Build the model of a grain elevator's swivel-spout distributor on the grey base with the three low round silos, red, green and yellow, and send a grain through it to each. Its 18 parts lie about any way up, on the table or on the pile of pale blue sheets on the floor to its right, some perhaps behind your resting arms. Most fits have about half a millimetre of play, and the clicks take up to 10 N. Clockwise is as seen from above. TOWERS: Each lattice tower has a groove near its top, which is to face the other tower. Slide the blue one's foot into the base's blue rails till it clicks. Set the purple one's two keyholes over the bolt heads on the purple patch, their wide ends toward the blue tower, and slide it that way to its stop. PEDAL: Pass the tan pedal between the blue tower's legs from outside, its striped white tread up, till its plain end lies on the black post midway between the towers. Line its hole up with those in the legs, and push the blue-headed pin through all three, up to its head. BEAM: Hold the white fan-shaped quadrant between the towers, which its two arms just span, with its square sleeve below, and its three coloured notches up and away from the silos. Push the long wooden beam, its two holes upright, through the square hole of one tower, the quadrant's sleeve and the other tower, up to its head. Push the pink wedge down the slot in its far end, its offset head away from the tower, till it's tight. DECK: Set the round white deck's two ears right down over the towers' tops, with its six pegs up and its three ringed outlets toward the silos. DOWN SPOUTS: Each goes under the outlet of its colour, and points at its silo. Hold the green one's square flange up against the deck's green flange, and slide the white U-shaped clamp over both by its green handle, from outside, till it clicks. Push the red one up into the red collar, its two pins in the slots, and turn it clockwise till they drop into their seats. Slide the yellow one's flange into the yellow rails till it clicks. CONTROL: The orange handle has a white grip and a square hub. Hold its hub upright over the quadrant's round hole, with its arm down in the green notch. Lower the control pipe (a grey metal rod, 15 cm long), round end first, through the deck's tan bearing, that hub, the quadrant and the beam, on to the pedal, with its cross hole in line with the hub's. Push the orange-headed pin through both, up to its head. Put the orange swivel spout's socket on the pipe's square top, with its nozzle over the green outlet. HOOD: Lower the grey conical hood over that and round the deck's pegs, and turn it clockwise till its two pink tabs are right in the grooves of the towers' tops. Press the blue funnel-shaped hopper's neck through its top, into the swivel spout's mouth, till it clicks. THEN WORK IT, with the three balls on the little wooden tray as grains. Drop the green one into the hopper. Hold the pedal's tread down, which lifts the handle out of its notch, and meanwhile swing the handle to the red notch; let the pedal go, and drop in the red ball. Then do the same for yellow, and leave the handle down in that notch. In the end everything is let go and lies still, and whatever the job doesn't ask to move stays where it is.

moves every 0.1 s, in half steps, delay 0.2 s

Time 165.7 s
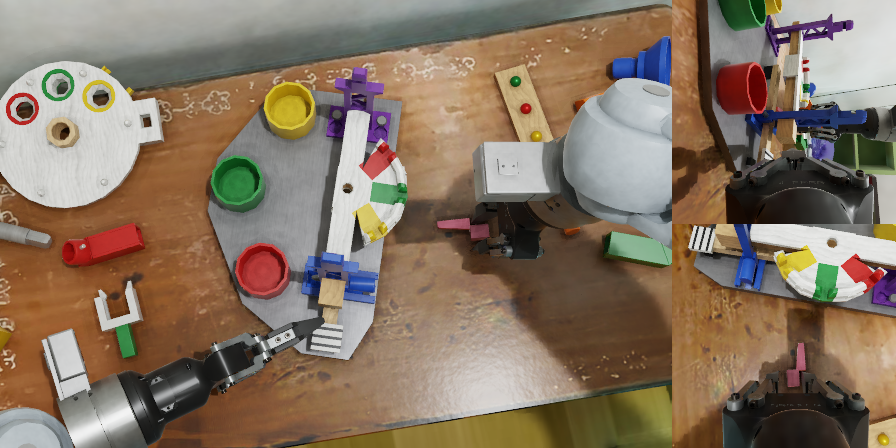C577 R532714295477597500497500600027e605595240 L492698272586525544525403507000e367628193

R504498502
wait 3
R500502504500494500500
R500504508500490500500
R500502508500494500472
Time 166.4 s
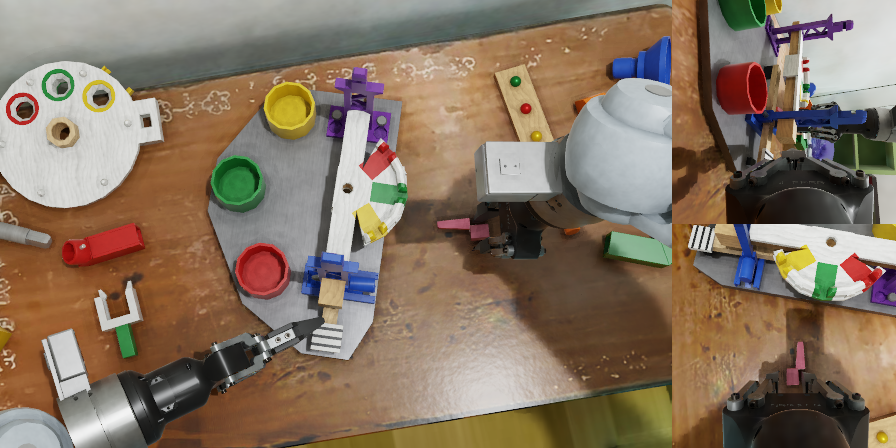C577 R532714296477597500496499600027e605595240 L492698272586525544525403507000e367628193

R500500504500498500472
R500500500500500500482
R500500500500500498486
R500500500500500500486
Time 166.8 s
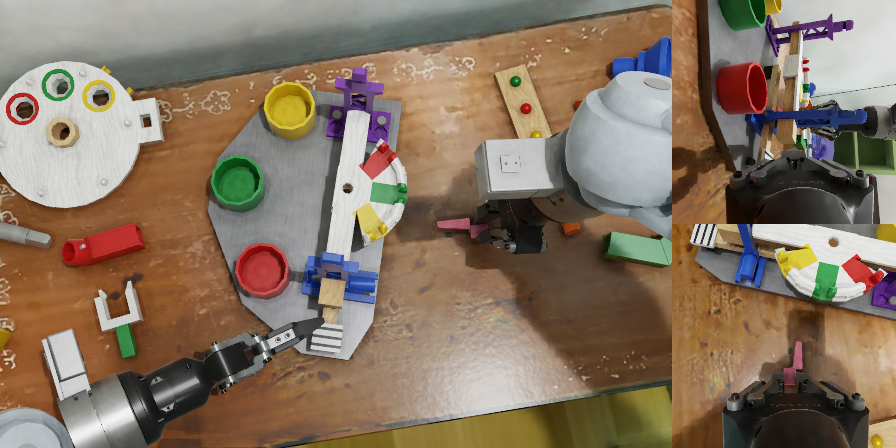C577 R533714296477597499492499600014e604595241 L492698272586525544525403507000e367628193

R498500500500498500486
hold
hold
hold
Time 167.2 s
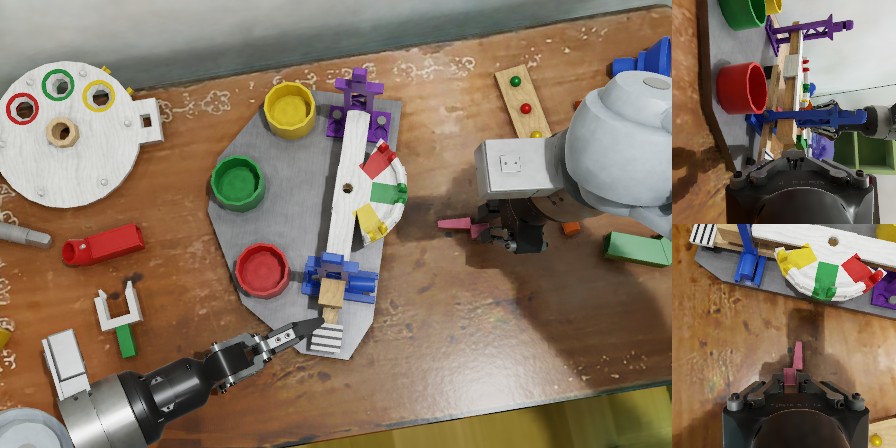C577 R533714297477597499492499600014e604595241 L492698272586525544525403507000e367628193

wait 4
R498476502 L492488504508510508500
R498450504502496500490 L484474507519522513500
R489458519514484501490 L479468519523526517500
R483482531526474501490 L481472525523524517500
R479496529526472501490 L483478531523524517500
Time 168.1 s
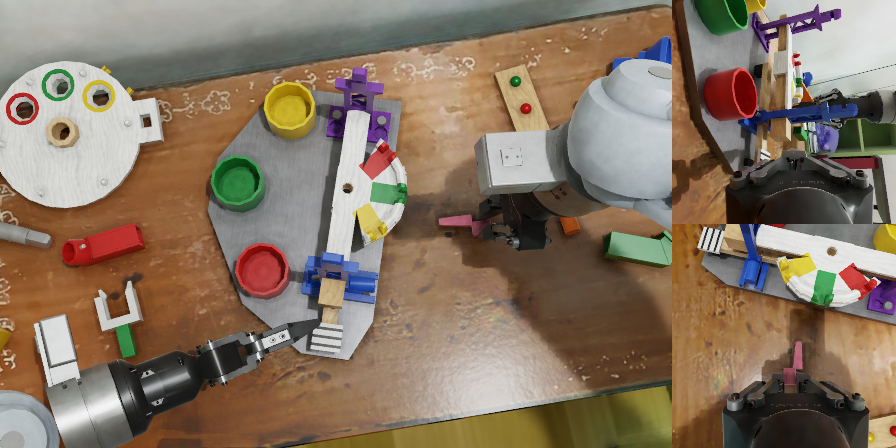C577 R532709298478598500489497599014e604592240 L490695272589528536531405496000e366625193

R483498527524472501490 L485482531521524517500
R486494533526470503490 L488486539521524517500
R485494531526470503490 L492488540523526515500
R489494531526472501490 L490492547523526515500
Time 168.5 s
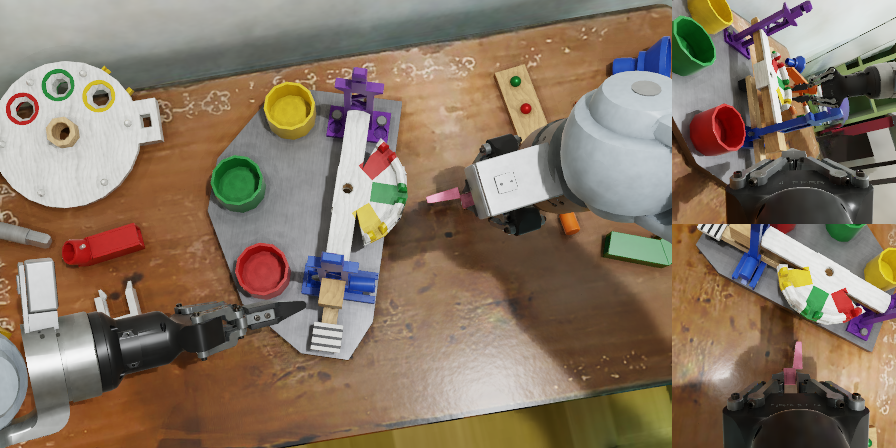C577 R529707305476596514469478592014e605591240 L487692276591535524540412476000e367623197

R487494531524472501490 L490496549521524517500
R489492531524472501490 L491498553521524517500
R494490534526472501490e512510491 L493498552523524517500
R496490534526472501490e514512489 L493502556521524517500
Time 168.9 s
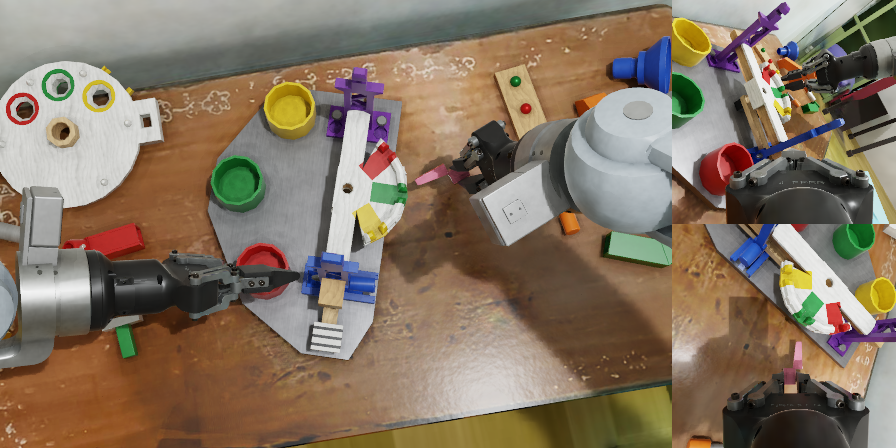C577 R526706312471592526450462578014e605590239 L486691283590543512543422455000e370623206

R492490532524472503490 L493504556521526517500e533480570
R492490532524472503490 L491506563521526517500e538472574
R498492534526474501490 L487510563521524517500
R500492532526474501490 L487508567521524517500
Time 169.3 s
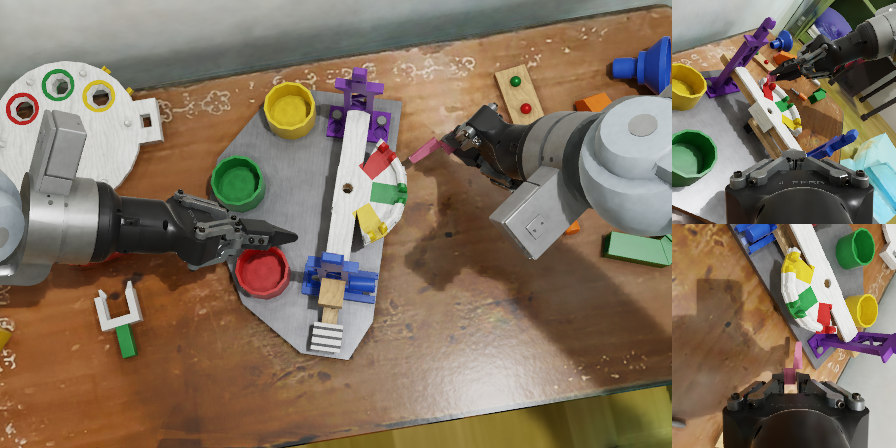C577 R524703319463586536435448556014e607591238 L485692292586552502541436435000e376621218

R499492530524472501490 L487508567521524517500
R499492530524472501490 L487504573521524517500
R500490532524474501490e506518496 L483506573521524517500e559466567
R497492528524474501490e506520496 L482504575523524517500e563466565
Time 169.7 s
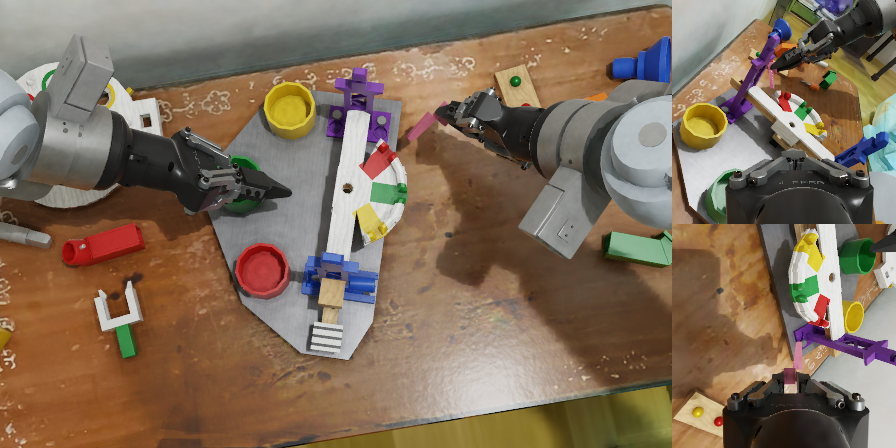C577 R523700326454578543426440530014e607592238 L483694304578562495534451420000e385617231

R497488530526474503490 L476504575523524519500
R497488528526472503490 L474500577521524519500
R497490526524472501490 L474496579521524519500
R499498514512486499490 L481496553513514511500
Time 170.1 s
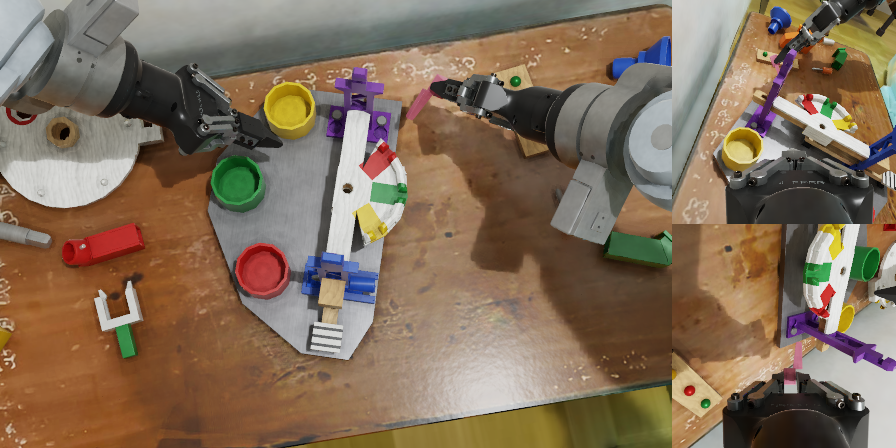C577 R521697333444568547423436502015e608594237 L480695317569572491522468408000e397612243

R497498514514486499490 L489498525
R491492516522476501490 L492504504
R493490520524472501490
R495492520524472501490
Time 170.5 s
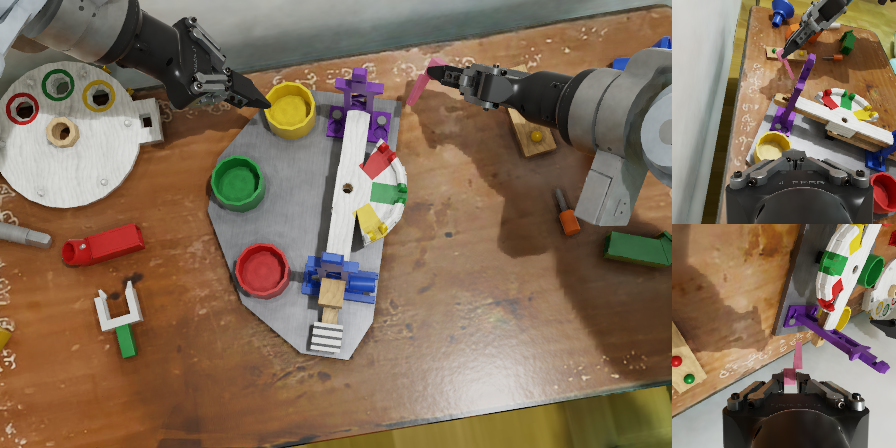C577 R520695336437562547425437481015e606596239 L477694326564577491516476404000e406609249

R493492518526472501490e486526511
R493494514526472501490e484528511
R487490513524474503490
R485490513526472501490
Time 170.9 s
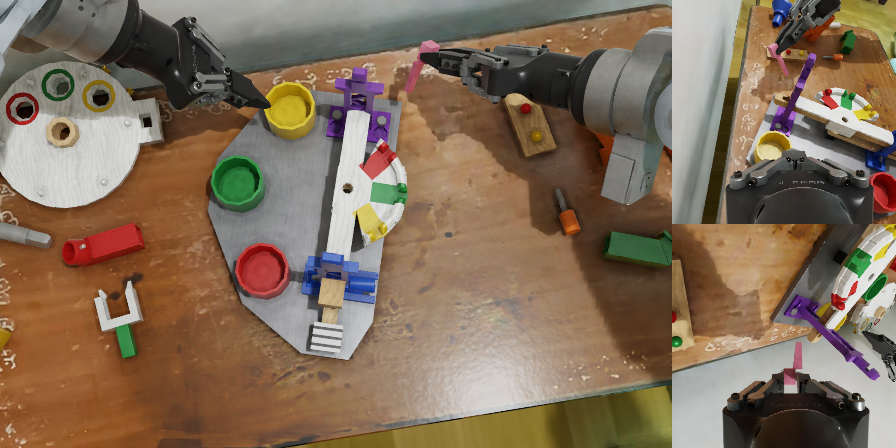C577 R518692339427553542432443454015e603599241 L477694326564577491516476404000e406609249

R484494509526472501490
R484496505524472501490
R482498499524472501490
R480496499526472501490
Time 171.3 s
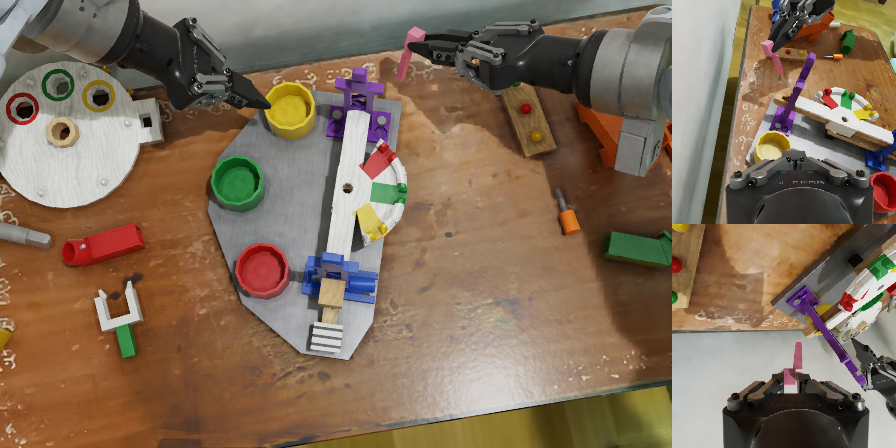C577 R514689341418545535445454430015e598603245 L477694326564577491515476404000e406609249

R478500495526472501490
R476500491526472499490
R473500487524474499490
R475500487520476501490
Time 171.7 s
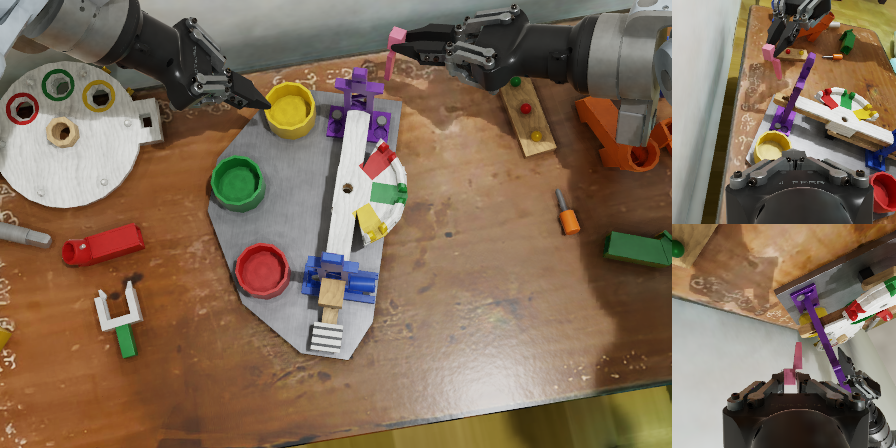C577 R509687340411539525462469413015e591608248 L477694326564577491515476404000e406609249

R481502489516482501490 Le502488502
R486504493512488501490 Le502488502
R486500491508490502490 L496498502
R486502491508490500490 L498496504
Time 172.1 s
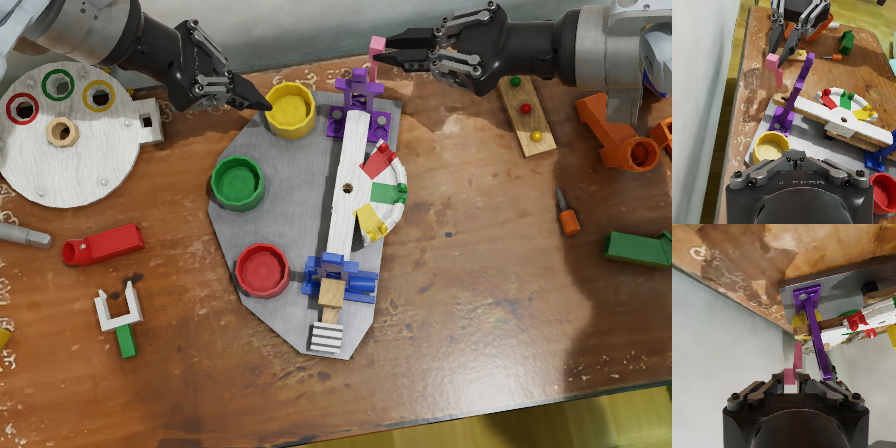C577 R504687338408536516476482405015e585611251 L478695325564576490515475404000e407609249

R488500491508492500490 L500496504
R490500490506492502490
R490502490506492502490
R490504492506492500490
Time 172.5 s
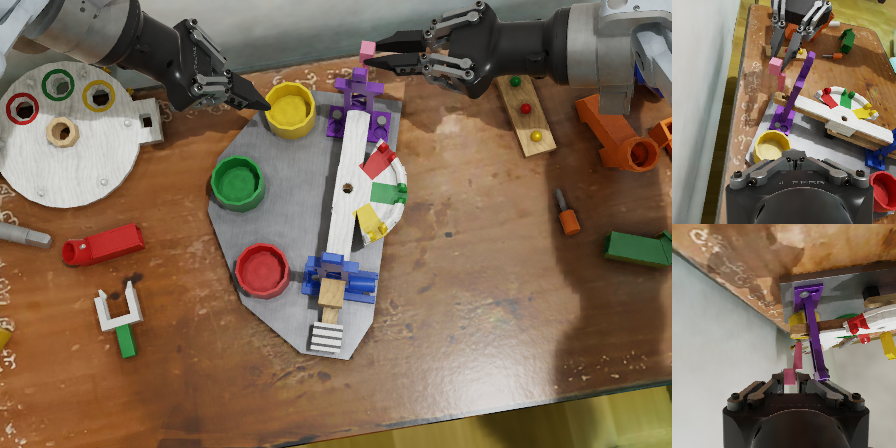C577 R502687336407535513482488402015e582612252 L477695326563577491515476404000e407608249

R494502494
R498500496
hold
hold
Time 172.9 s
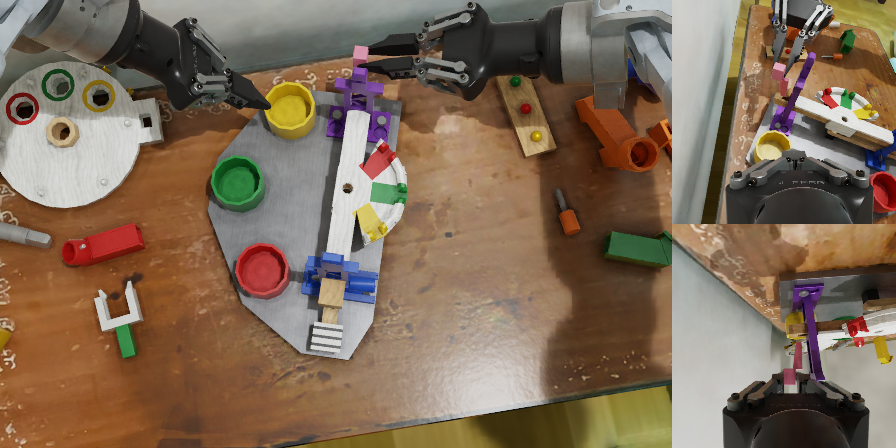C577 R500687335407535510486491401015e580613252 L477694326564577491515476404000e407608249

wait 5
R500502498
R502506496502502502490
R504508494504502502490
R504510490
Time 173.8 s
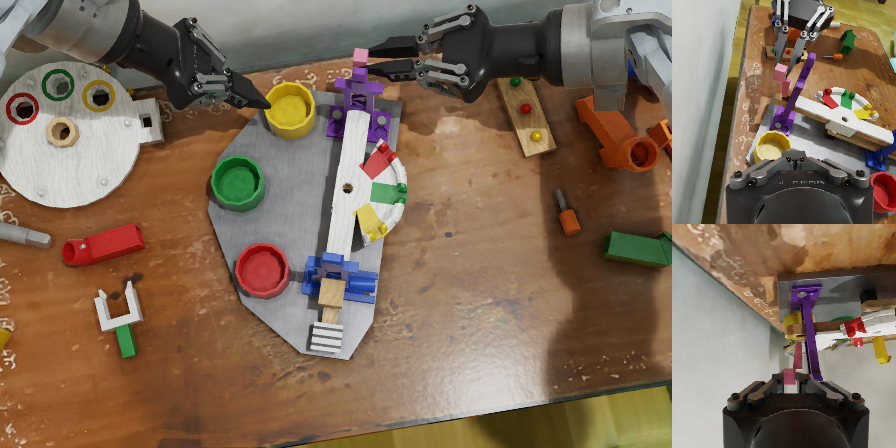C577 R500687335407534510486491401015e581613252 L477694326564577491515476404000e407608249

R500508492
R500506496
R500506498
R500508498
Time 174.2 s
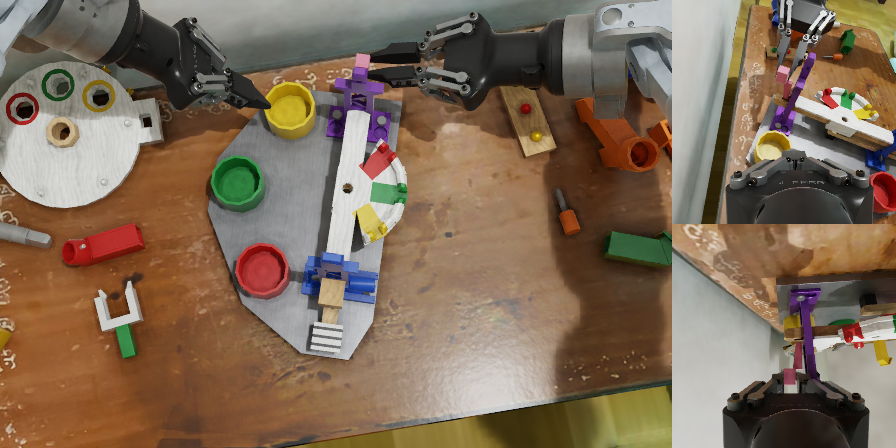C577 R501688334406534511486492401015e582613251 L477694326564577491515476404000e407608249

R500508500
R500508500
R500506498502500500490
R498508498
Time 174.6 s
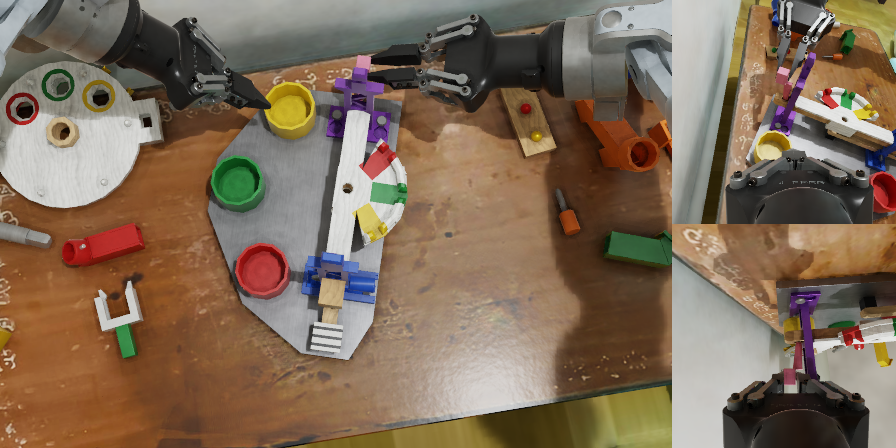C577 R501689334407534511485492401015e582614251 L477694326564577491515476404000e407608249

R500510496502500498490
R500510496e510508494
R498504496e508508494
hold
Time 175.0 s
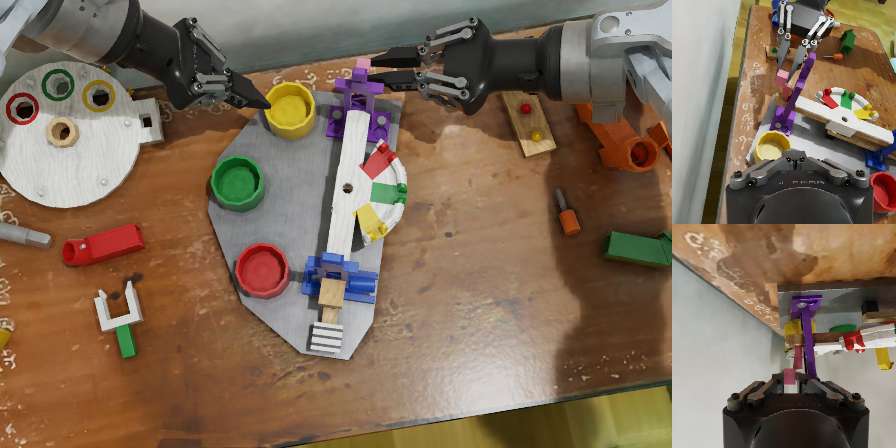C577 R501690333407535511486494401015e582614251 L477694326564577491515476404000e407608249

hold
hold
hold
hold
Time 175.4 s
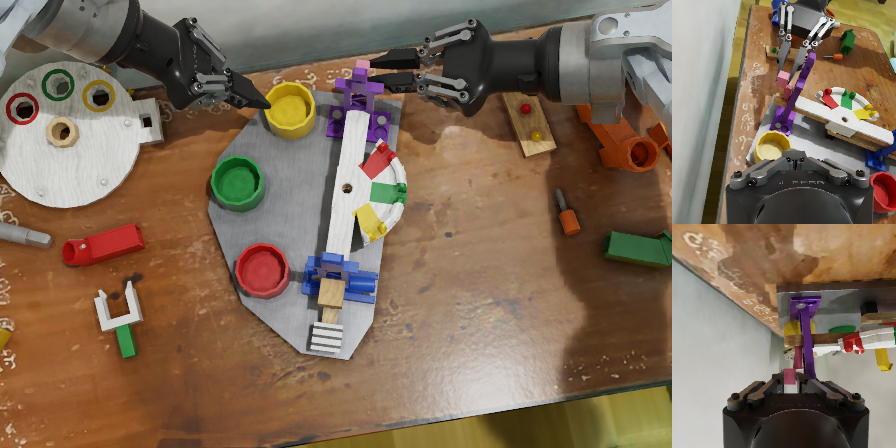C577 R501690333407534512486494401015e583615250 L477694326564577491515476404000e407608249

hold
R500504498504500500490
R500508498508500500490
R502510494508498500490
R502512492508498500490
R502512496
R502514496
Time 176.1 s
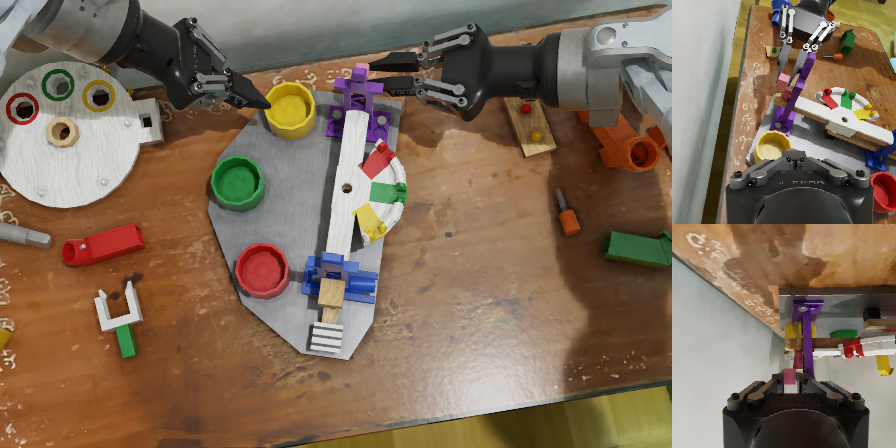C577 R501691333407534513486499401015e584615250 L477694326564577491515476404000e407608249

R502514498
R500514498
R500512498
R500512498
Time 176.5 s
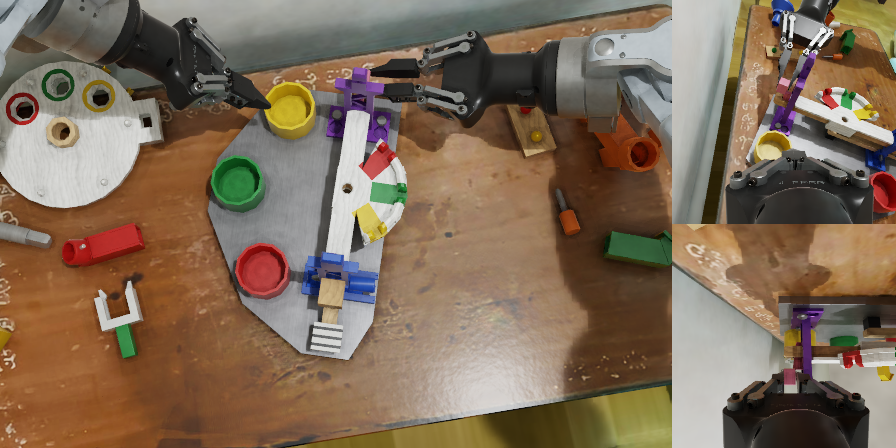C577 R501694332407534514486501401015e584617250 L477694326564577491515476404000e407608249

R500512498498498498490e500520494
R500512496e502520494
R500508496
R502510494
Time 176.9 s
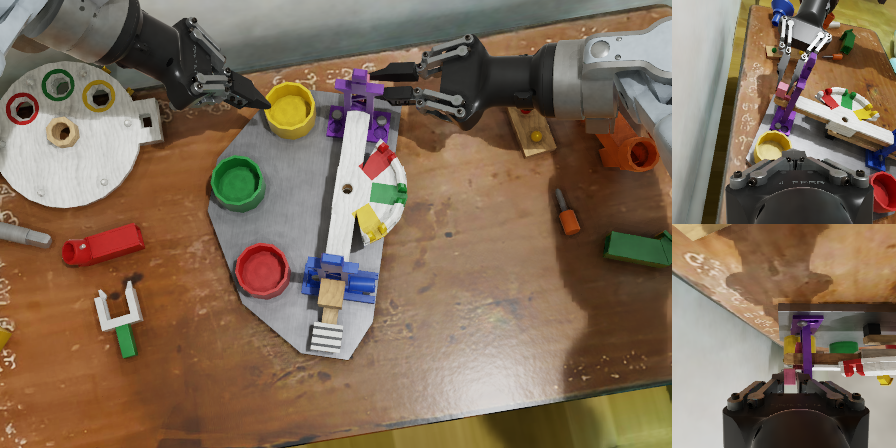C577 R501696332407534513486500401015e583619249 L477694326564577491515476404000e407608249

R502512492
R502514490
R504516490498498498490
R503518488
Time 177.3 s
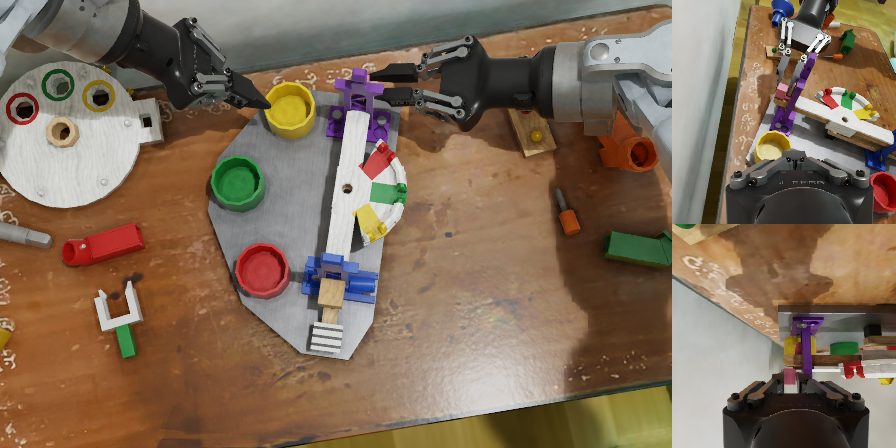C577 R501696332407534513486500401015e583621249 L477694326564577491515476404000e407608249

R503518488
R501518488
R501516488
R501516488
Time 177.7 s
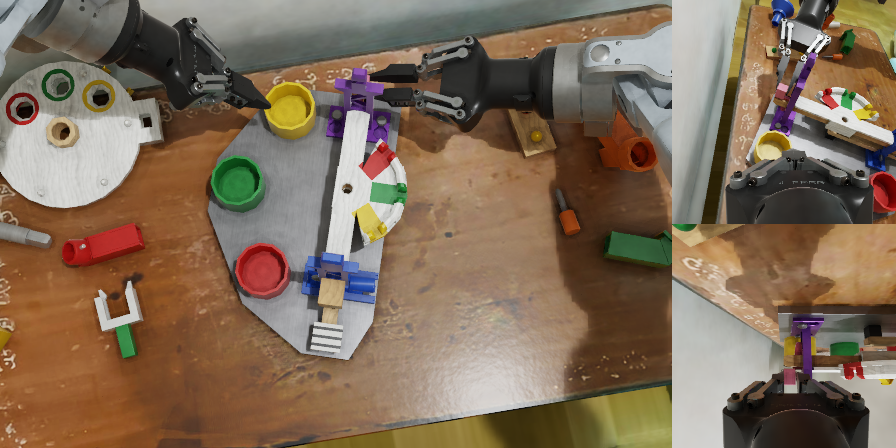C577 R501697332407533514486500401015e583621249 L477694326564577491515476404000e407608249

R501516488
R501516488
R501516488
R501516488
R501516488
R501516488
R501516488
R501516488
R501516488
R502510492
R500502496500500500490
R500504496500500500514
R500504496500498500506
R500504496
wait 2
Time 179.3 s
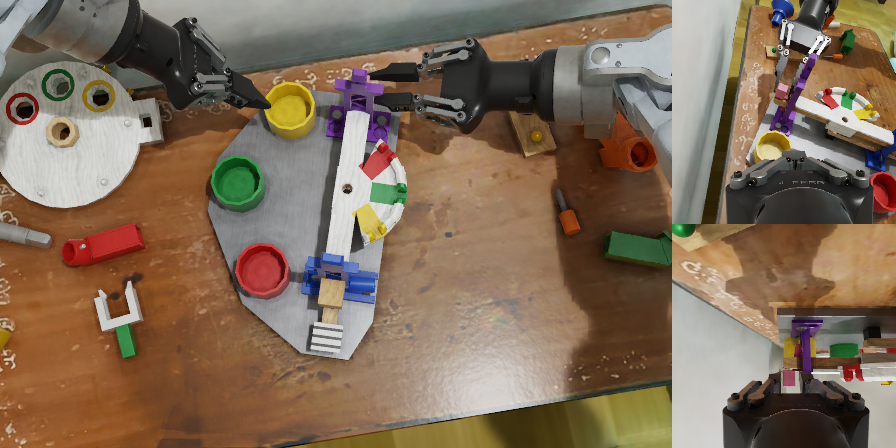C577 R501697332407533513486500401021e583621249 L477694326564577491515476404000e407608249

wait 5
R510496500497500486500 L470502495506510506540
R520494499495500472500 L439504491513522511540
R522492497497500474500 L442502493511518512540
R528478495497502480500 L444502493511518512530
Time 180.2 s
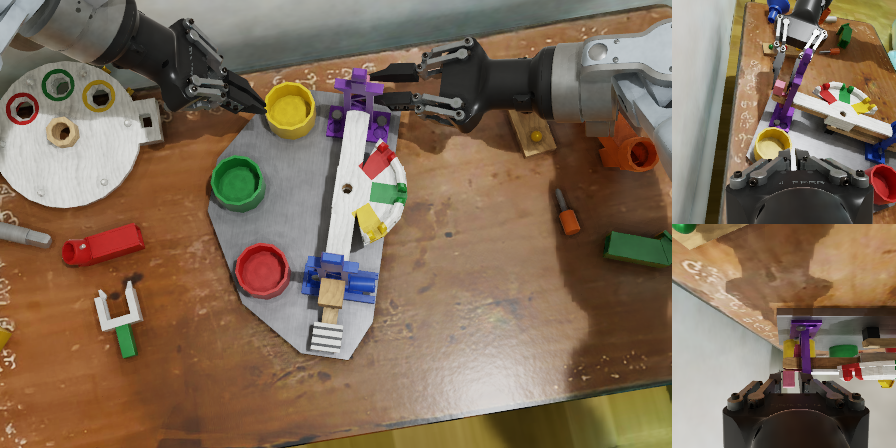C577 R502697332409539513486499401020e585618249 L474695325561578490510479403017e406607249

R534468492497502482500 L435504489515524513517
R528466497497502488500 L444502493513518511508
R515460487494508504510 L444500493511518512500
R507454470489514519510 L436502493513524513500
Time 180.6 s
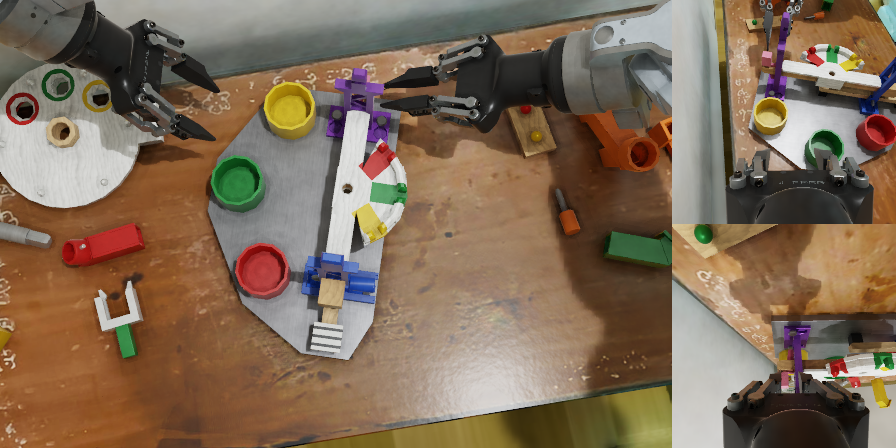C577 R507696329416553511485498401020e591607248 L462695324553584489498489401055e403603248

R509462472489514519507 L444500495511518512500
R505458470489514519500 L442500497511518512500
R504450464487516523500 L436500495515526513500
R506458468491512518500 L444500497510520510500
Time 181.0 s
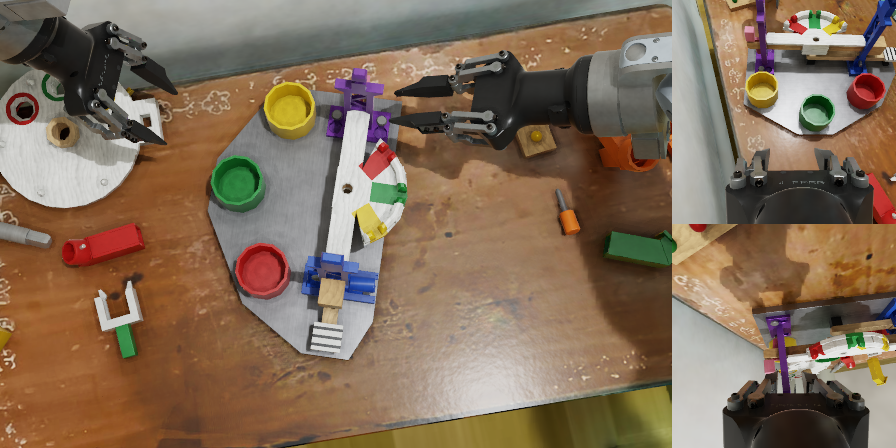C577 R509690323412546514478488403029e599603243 L450695323544589490484496401055e400600246

R508458466489512517500 L444498499510518510500
R506448460487516521500 L434500499513524513500
R508456468491514518500e550506450 L442498501513518511500
R508458464489512519500e548510448 L446498501513518511500
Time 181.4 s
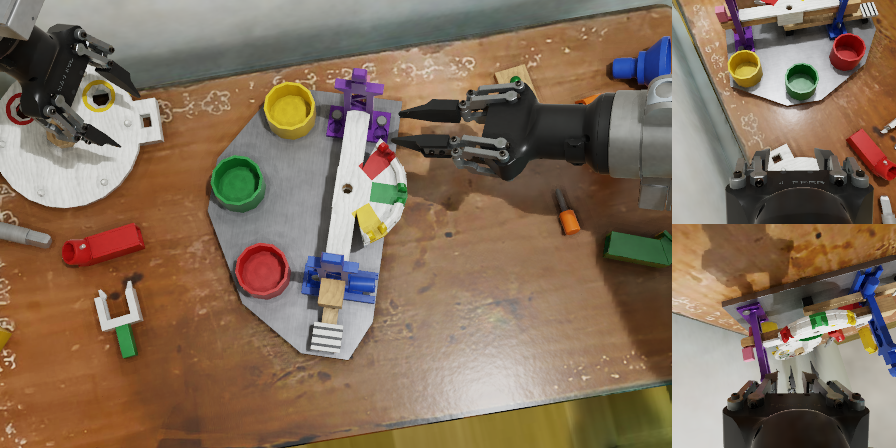C577 R510682315408536518472476407029e609602236 L438695323535593491469503405055e397597244

R508452458485516523500 L436498501513524513500
R510462465489514519500 L446496503510518510500
R510464463489514519500 L446496503512518509500
R512456461487516523500 L436496503515524513500
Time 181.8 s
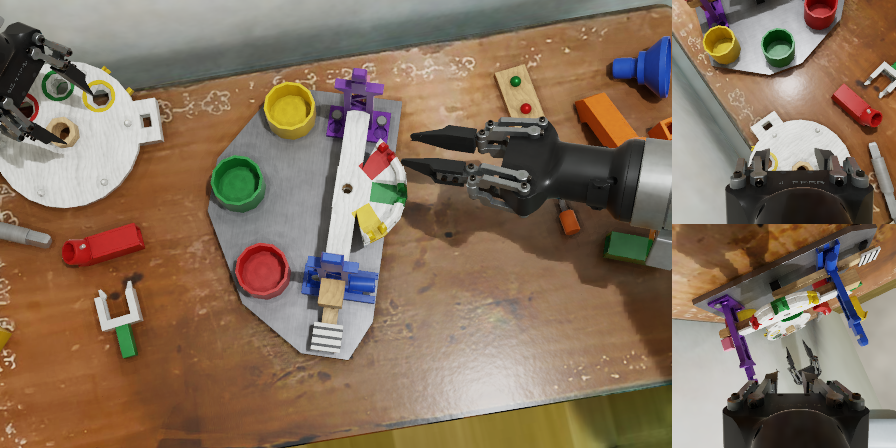C577 R512675307406525524468463413029e618603225 L426695323526597496455508411055e393594241

R512466465489512517500 L446494503511520512500
R512466465487514519500 L478496499504508504500
R516456461483520525500
R520458453481520527500
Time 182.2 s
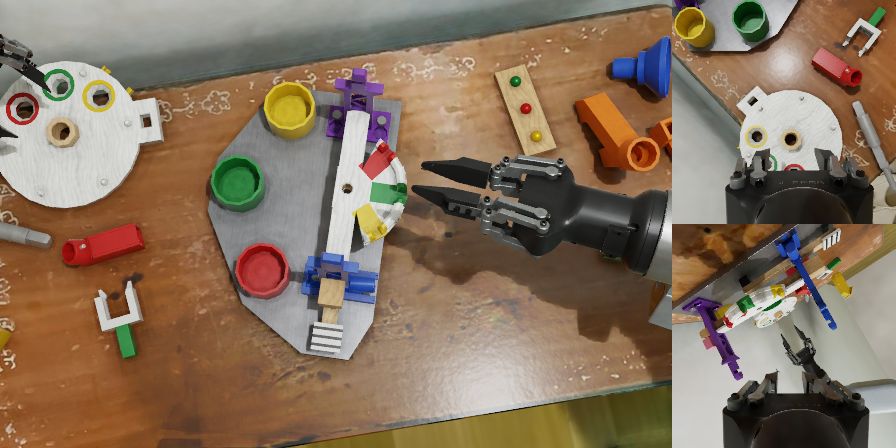C577 R513669299406515531466452419029e624603216 L416694324518598500443511419055e390592239

R516462457483518525500
R511476475489512517500
R511480481489512517500
R513478485489514519500
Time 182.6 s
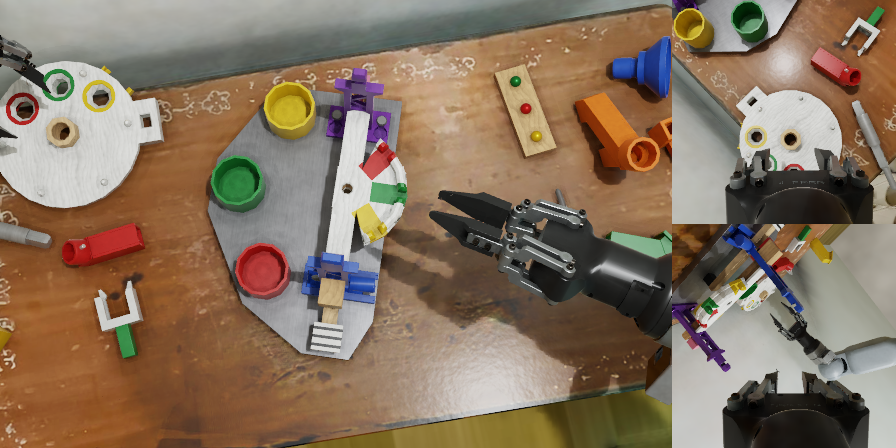C577 R516662291409504541466437430029e630603205 L416694324519598501443511419055e389591238

R513480483489512517500
R510488490494508508500e509506474
R510488494494508510500e507508476
R512486497491510512500
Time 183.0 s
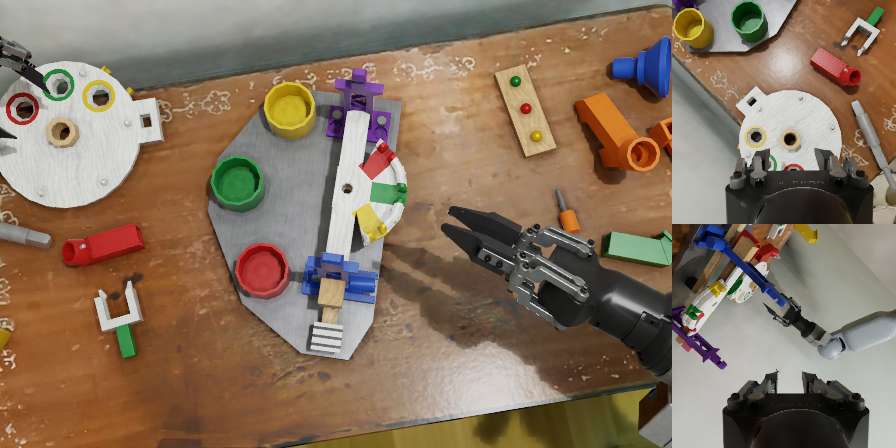C577 R518658287412497547469428438029e632604200 L416694324519598501443511419055e389591238

R512488497491510512500
R510488498493510512500
R508492500494506508500
R508494502493510512500
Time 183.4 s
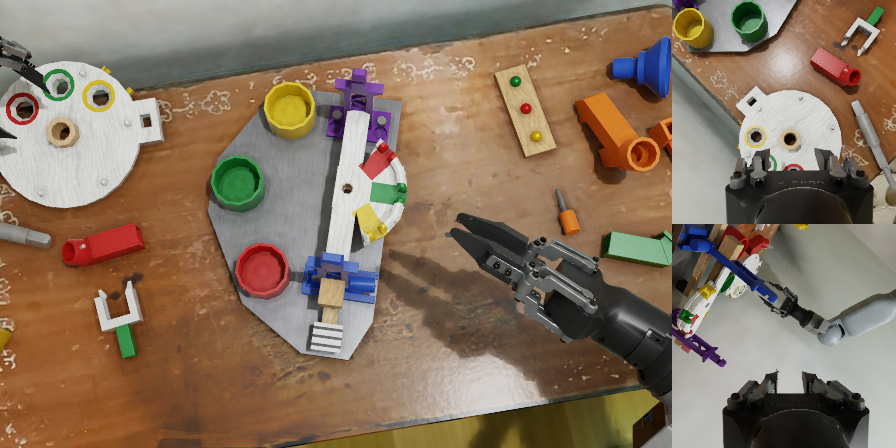C577 R520657286415493553472422444029e633605197 L416694324519598501443511419055e389591238

R514492507489514519500
R510494502487512517500 Le506492504
R504496502492506508500 Le506492504
R502496502
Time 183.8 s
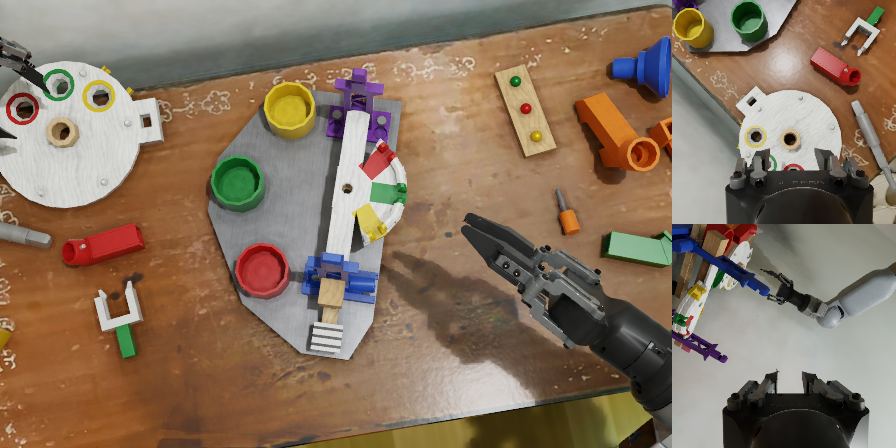C577 R522656286420488559476416451029e633606196 L416694324519598501443511419055e389591238

R504496506 L504500500
R504496506 L504500502
R504496506
R504496504
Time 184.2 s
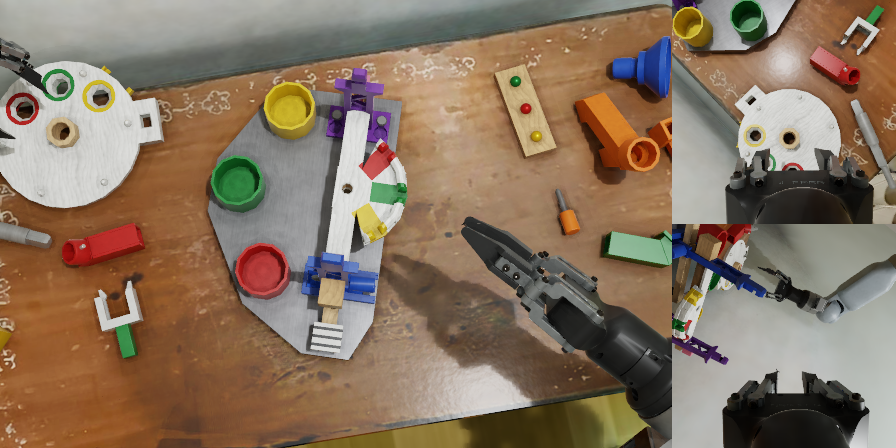C577 R521656286421488560478414454029e633606196 L415694324518598501443511419055e390590238

R504498504
R502498504
hold
hold
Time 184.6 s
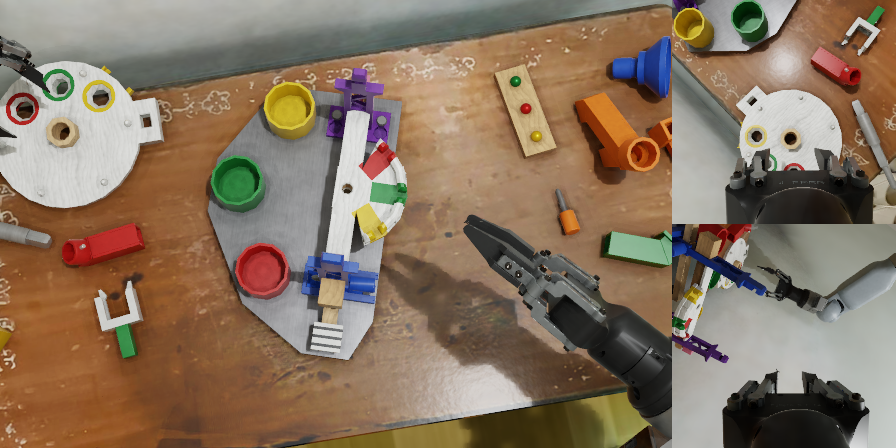C577 R522655286421488561478414454029e633606195 L416694324518598501443511419055e390590239

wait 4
L506524498
L510544498
L508548496
L504538498
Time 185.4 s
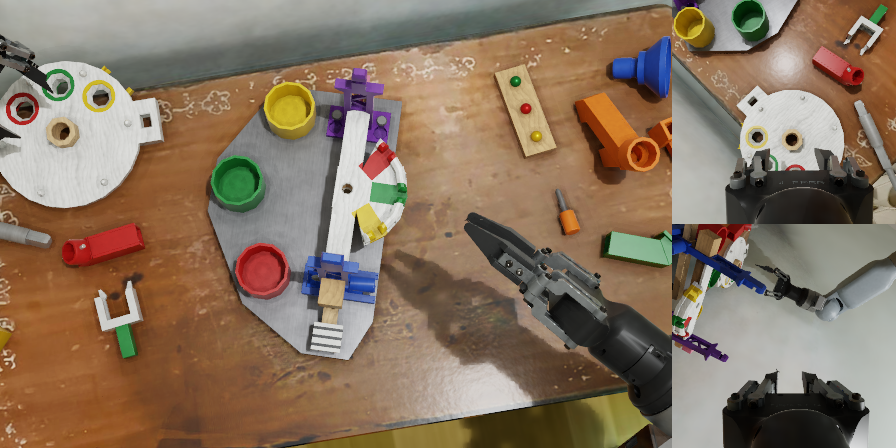C577 R522655286422488561478414454029e633606196 L417696324519598501443512419055e390591239

L502532500
L502528500
L500522500
L498514500
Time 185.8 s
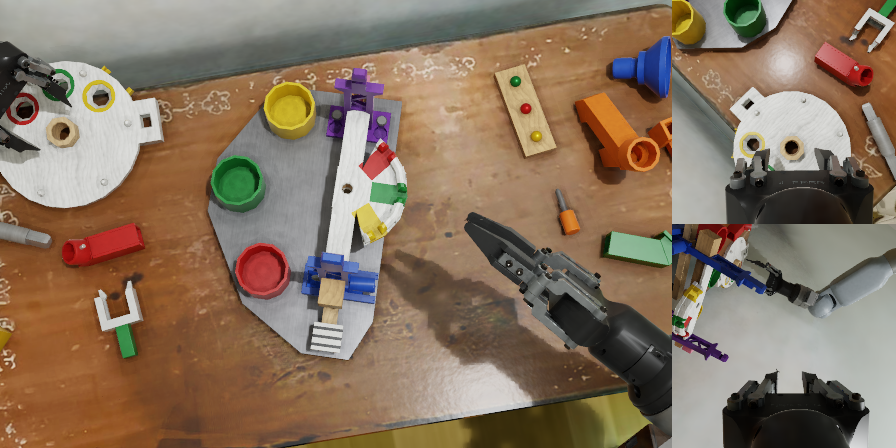C577 R522655286422488561477414454029e633606196 L418704324519598501442512419055e392595240

L498512500e500518500
L500512500e502518500
L502510500
L500510502
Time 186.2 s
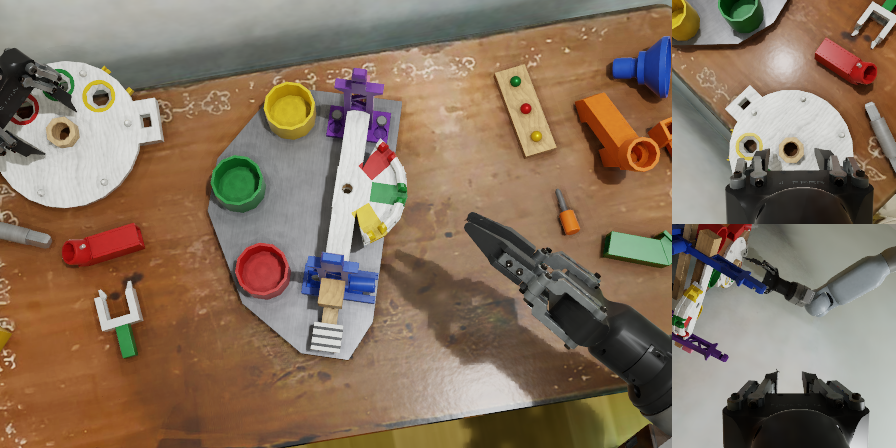C577 R522655286422488561477414454029e633606196 L419707324518598500442511419055e392597241

L500510504
L502508502
L498502502500500502460
L498500502500500502460
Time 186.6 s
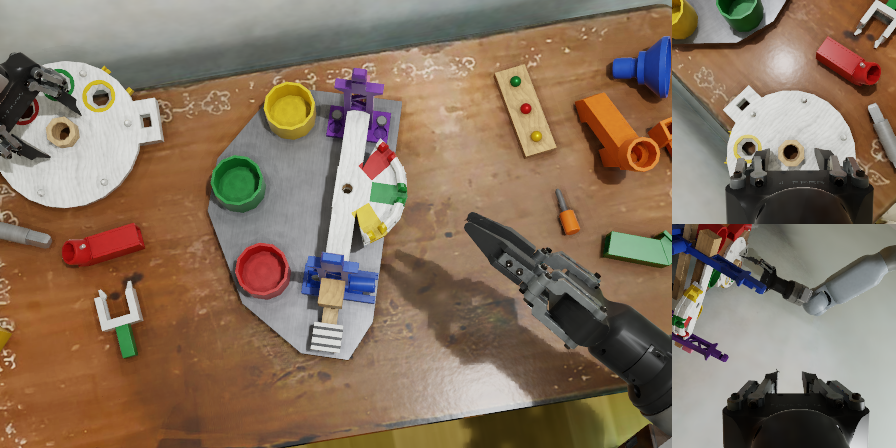C577 R522655286422488561477414454029e633606196 L419709324519598500443511419055e392598241

L498500502500500502460
L496500500500500500470
L496500500500500500470
L496500500500498500470
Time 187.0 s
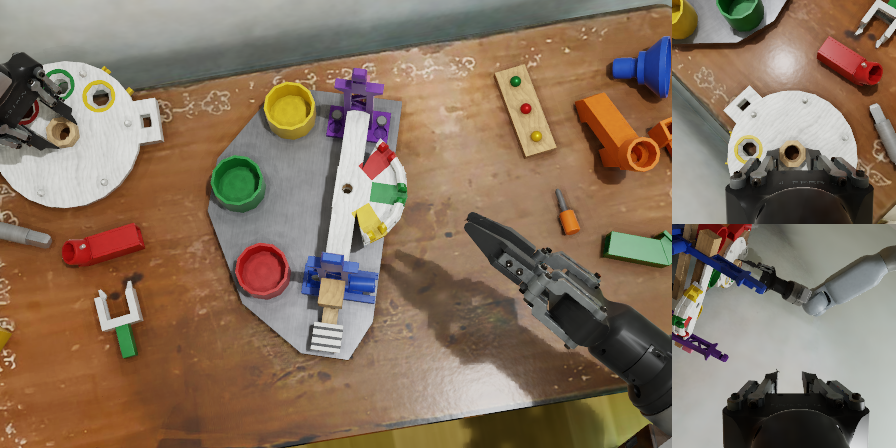C577 R522655286422488561477414454029e633606196 L419709324518598500442511419031e393599241

hold
hold
hold
hold
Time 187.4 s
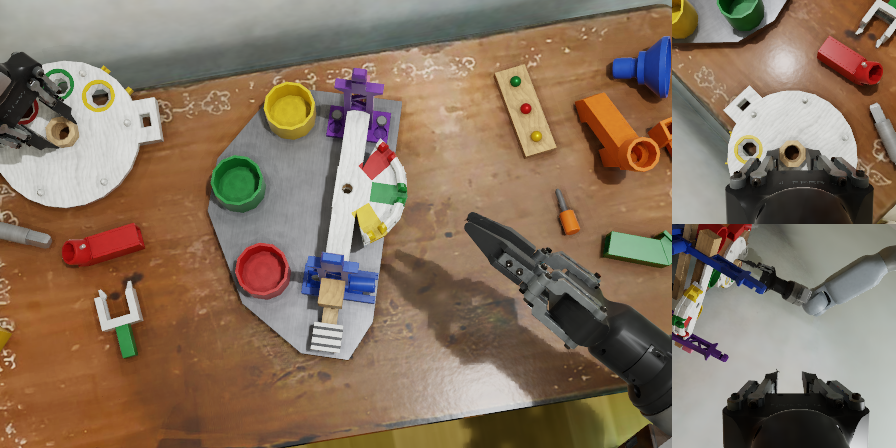C577 R522655286422488561477414454029e633606196 L419709324518598500443511419031e393598241

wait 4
R477496517 L500474500
R454492536 L500450500
R453488530 L504448506
R479492513 L522448505504488492490
R496500504 L538444496503474486490
L548436494503468484490
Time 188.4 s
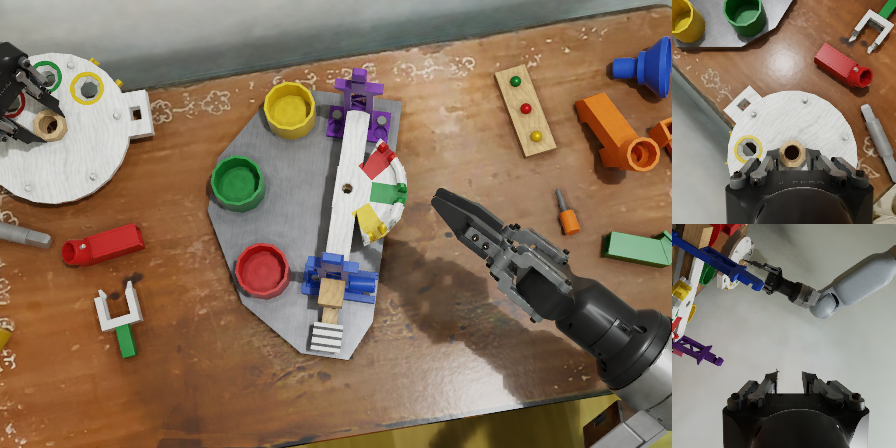C577 R515654291422488561478414454029e631608201 L419702323519598501445511417031e390595239

L558438491503470482490
L544458494503482488490e473500473
L542462494504484490490e473504471
L556456489503476486490
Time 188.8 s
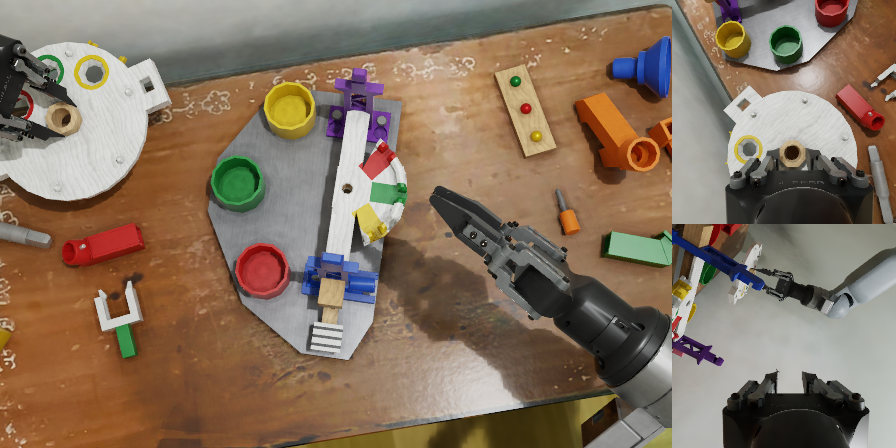C577 R515654292422488561477414454029e630608202 L426692322528596507465517408031e384591233

L554460489503480486490
L554458489503482488490
L560456489503478488490
L558458489505482488490
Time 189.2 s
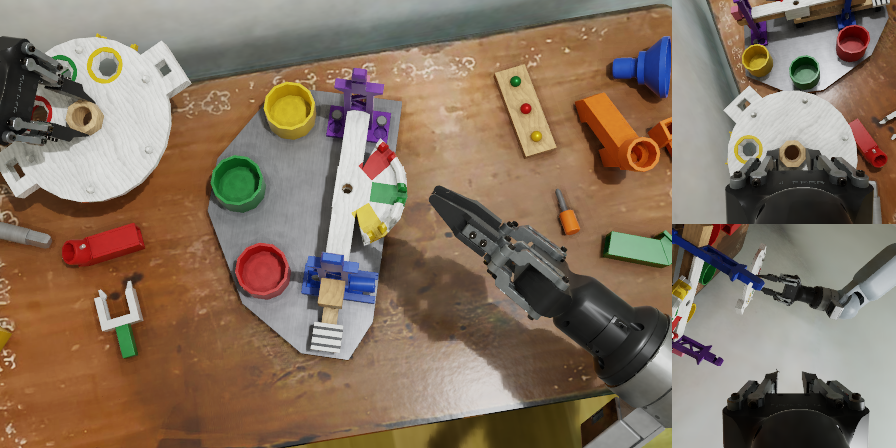C577 R515654292422488561477414454029e630608202 L435685319534593513482520404031e379592227

L559458487505482488490
L561458487503478488490
L563458487503480488490e487512481
L563458487505480488490e487516483
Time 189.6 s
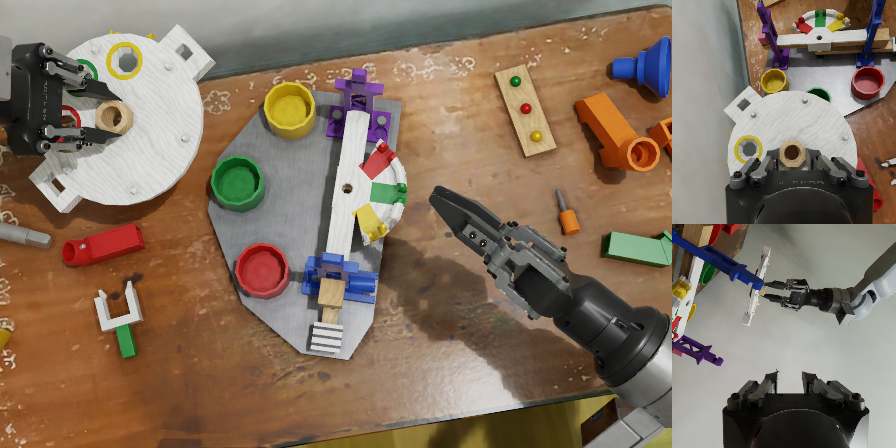C577 R515654292422488561477414454029e630608202 L445678317538590520500522402031e375591223

L565458487505478486490
Re502506492 L565462485503482488490
Re502506492 L563462485503480488490
L565460487503476486490
